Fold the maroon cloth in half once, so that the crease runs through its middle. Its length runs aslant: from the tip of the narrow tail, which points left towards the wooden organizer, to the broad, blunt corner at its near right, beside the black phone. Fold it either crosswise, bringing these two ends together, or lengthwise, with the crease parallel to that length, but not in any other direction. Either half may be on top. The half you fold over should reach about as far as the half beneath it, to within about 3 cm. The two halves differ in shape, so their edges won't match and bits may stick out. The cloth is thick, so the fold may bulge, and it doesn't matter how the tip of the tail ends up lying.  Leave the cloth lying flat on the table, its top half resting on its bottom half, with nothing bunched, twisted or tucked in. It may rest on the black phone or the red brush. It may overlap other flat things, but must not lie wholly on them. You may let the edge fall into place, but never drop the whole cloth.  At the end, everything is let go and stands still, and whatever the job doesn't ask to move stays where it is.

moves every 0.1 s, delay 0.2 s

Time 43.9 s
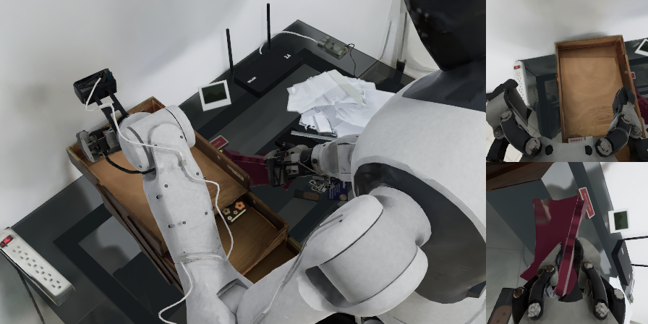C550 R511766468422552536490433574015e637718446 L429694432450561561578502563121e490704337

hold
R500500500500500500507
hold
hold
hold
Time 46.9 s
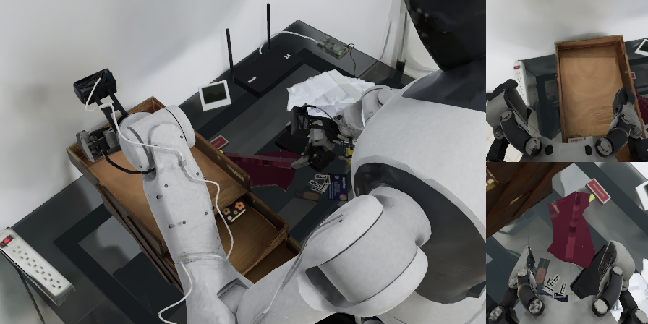C550 R525751466422562506499488599099e651711448 L429694432450561561578502563121e490704337

hold
hold
hold
R490511502502503498476
R479522504505506495476
R482516501503504497485
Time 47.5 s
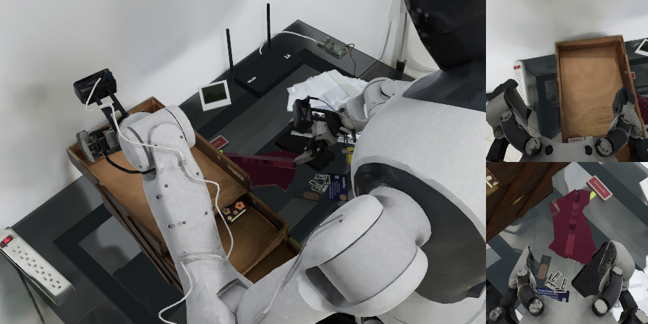C550 R525751468422563505500491600095e650711448 L429694432450561561578502563121e490704337

R481514501502504498500
R477521505504506496500
R481516500503503497500
R482514501503503497500
R481517505504505496500
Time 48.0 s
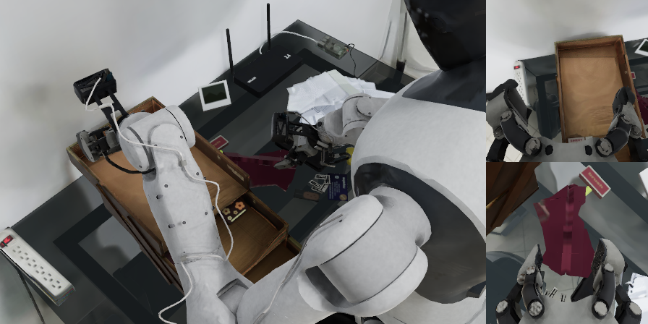C550 R516761469428567516508484598076e638717446 L429694432450561561578502563121e490704337

R481516501503504497500
R489515501
R495515501
R498513502
R498507501
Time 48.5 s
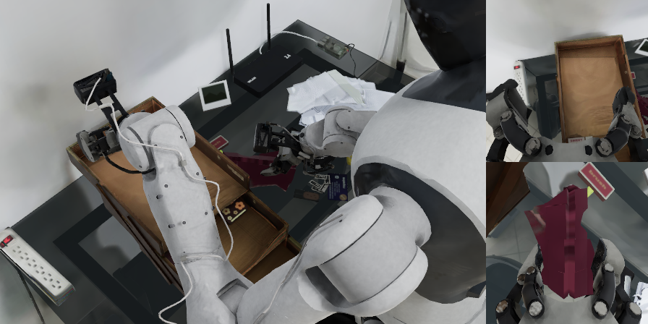C550 R509768471432569523512479597076e629720444 L429694432450561561578502563121e490704337

R499506501
R498506501
R498507500
R498506500
R498507501
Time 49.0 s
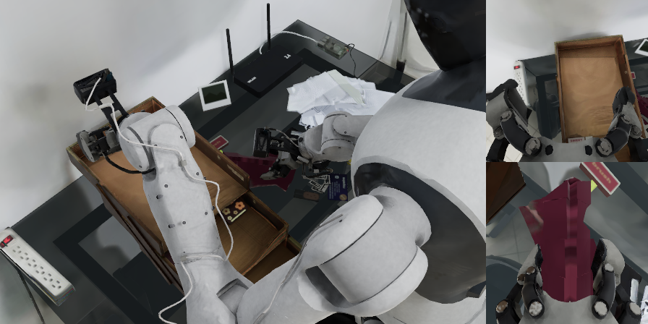C550 R509773471432570523512479597076e629720444 L429694432450561561578502563121e490704337

R498506501
R499503500
hold
hold
hold
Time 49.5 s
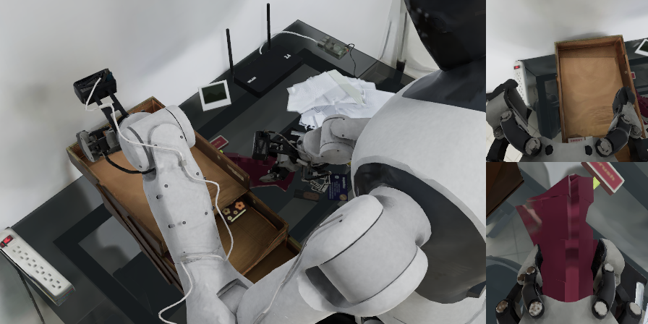C550 R509775471432569523512479597076e628720444 L429694432450561561578502563121e490704337

R499501500500500500495
R499501500500500500495
R500500501500500500493
R500500501500500500493
R500500500500500500493
R500500500500500500493
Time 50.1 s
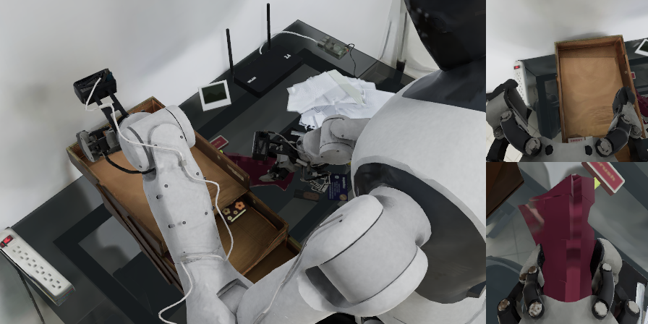C550 R509775471432569523512479597068e628720444 L429694432450561561578502563121e490704337

R500500500500500500493
R500500500500500500493
R500500500500500500493
R500500500500500500493
R500500500500500500493
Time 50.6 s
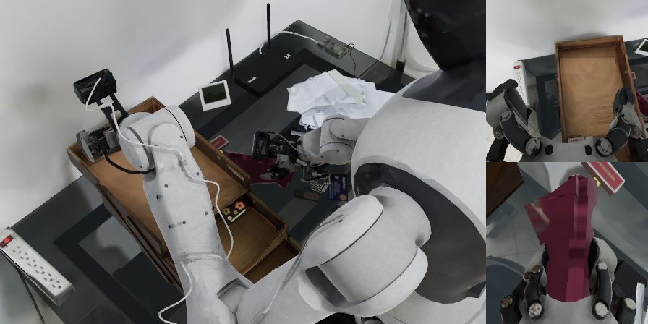C550 R509775471432569523512479597056e628720444 L429694432450561561578502563121e490704337

R500500500500500500493
R500500500500500500493
R500500500500500500493
R500500500500500500493
R500500500500500500495
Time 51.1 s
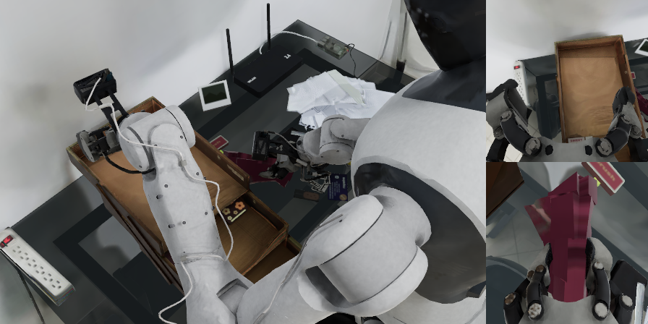C550 R509775471432569523512479597046e628720444 L429694432450561561578502563121e490704337

hold
hold
hold
hold
R500497500500500500495
